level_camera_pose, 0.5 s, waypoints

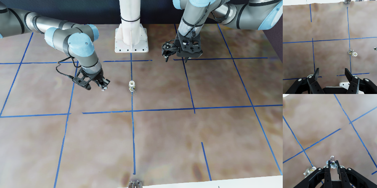R -199 656 350, -1 100 0, -88 -1 47, 24. L 185 504 408, 0 100 -1, -100 0 2, 88. Camera 805, 3 91 42, 100 -4 0
R450664338499600500412499547024 L546626352500600499400500502088

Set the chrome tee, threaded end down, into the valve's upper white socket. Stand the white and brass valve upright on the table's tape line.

R494657354500600500412500547000
